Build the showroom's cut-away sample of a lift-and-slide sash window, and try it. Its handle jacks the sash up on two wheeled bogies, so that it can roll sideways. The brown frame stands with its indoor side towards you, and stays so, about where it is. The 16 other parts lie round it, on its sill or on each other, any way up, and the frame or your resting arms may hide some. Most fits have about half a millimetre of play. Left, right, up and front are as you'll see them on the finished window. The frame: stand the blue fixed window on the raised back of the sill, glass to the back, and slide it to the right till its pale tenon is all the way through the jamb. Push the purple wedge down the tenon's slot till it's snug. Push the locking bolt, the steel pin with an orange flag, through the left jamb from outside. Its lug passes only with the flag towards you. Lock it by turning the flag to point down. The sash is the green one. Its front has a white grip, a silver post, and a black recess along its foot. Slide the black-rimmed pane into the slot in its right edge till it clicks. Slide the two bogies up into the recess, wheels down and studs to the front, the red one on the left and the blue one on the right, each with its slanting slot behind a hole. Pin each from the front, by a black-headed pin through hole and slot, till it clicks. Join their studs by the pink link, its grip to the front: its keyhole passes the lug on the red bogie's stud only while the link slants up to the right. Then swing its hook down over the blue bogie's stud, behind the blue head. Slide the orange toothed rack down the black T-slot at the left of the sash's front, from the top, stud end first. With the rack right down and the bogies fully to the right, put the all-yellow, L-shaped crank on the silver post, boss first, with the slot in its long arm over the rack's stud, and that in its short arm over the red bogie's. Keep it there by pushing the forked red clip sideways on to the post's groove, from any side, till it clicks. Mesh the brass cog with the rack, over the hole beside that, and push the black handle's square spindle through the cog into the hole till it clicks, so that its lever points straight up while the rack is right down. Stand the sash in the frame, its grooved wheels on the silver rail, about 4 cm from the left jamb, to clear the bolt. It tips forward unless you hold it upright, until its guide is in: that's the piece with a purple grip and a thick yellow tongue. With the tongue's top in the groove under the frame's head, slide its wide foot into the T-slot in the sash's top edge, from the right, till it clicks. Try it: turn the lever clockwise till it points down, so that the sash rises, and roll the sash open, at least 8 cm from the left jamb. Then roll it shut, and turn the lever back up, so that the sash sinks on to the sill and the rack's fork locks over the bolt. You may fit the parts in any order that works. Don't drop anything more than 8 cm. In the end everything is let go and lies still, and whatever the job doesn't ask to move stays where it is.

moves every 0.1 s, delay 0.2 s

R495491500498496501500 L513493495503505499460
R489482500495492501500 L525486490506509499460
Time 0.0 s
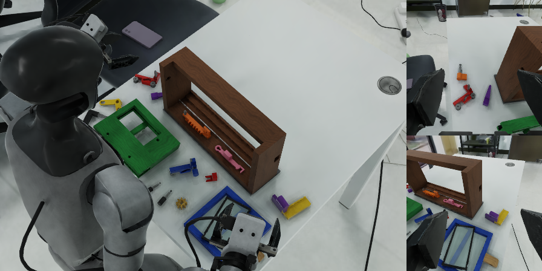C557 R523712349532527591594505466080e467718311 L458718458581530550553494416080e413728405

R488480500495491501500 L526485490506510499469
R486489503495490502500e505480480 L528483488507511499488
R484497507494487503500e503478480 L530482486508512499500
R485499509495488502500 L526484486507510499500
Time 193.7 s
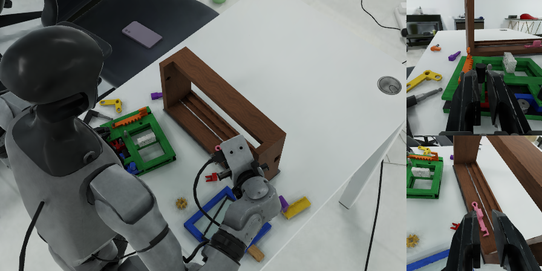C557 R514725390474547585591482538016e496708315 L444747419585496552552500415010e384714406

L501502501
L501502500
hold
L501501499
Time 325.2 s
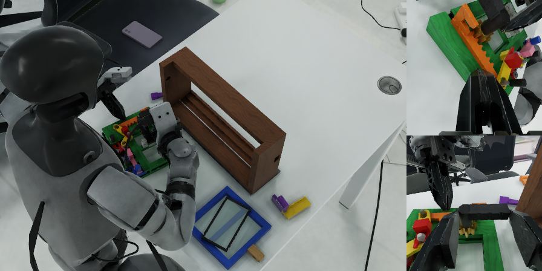C557 R467747432451524584587502550053e485724347 L451754431557562446483445418000e399693433

R502509497497501499490 L492511498500499505500
R502509497496501499490 L492511498500499505500
R502509497496501499490 L492511498500499505500
R501503499499500500490 L497503499500500502500
R500497501501500501490 L502494499500500499500
R500498501501500500519 L501487499
R500498501500500500519 L501480500
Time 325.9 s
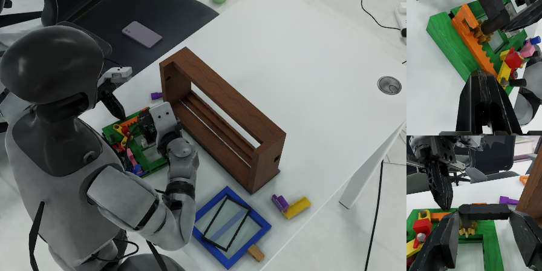C557 R467747432451524584587502550053e485724347 L451754431557562446484445418000e399692433

R503496495501500501516 L503483499
R505488493504500501500 L503492498
R504487495504500501500 L502498498
R506487496504501501500 L502498500
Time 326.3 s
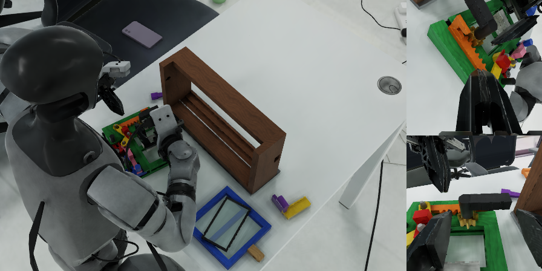C557 R468749430451528583586503550070e485724346 L451749431557563447484446418000e398689433

R506488497504501502500 L502498500
R506488497504501502500 L502499500
R505489498503501502500
R505489499503501501500
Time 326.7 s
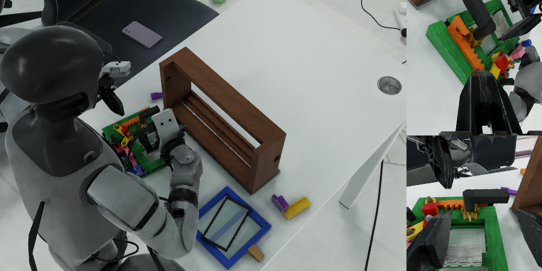C557 R469748426451527583586502551071e486724343 L451749431557563447484445418000e398689433

R504489499504501501500
R504488500504501502500
R504487500504501502500
R503487502504501502500
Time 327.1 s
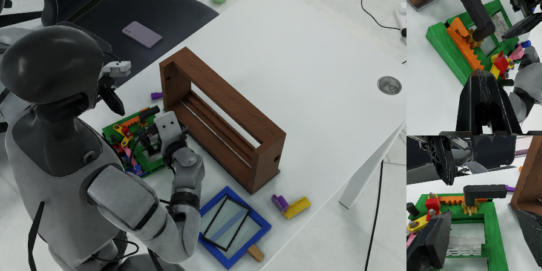C557 R470748424451528582586502551071e487723341 L451749431557563447484445418000e398689433

R502487503505501502500
R501487505505501502500
R501487505505501502500
R501487505505501501500
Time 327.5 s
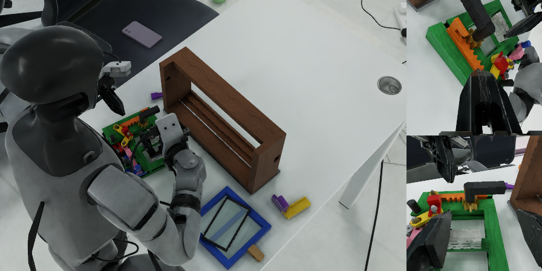C557 R471748423451529582586503550071e487723340 L451749431557562447484445418000e398689433

R501487505505501501500
R500489505505500501500
R500493503503500501500
R501496502
R501498502
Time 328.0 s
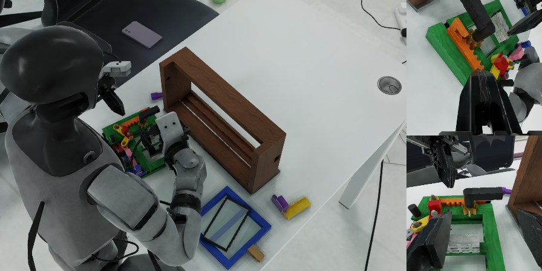C557 R471746424451526583586502550071e487723339 L452749431557562447484445418000e398689433

R500498501
hold
hold
hold
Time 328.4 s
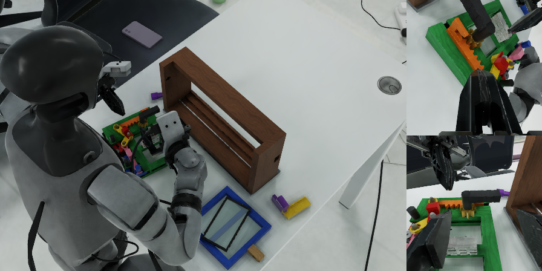C557 R472745424451525584587502550071e487723339 L452749431557562447484445418000e398689433

hold
R503497494500502500509
R505493489499503500509
R510491478498508500505
R513492471497512500500
R514492466497514500500
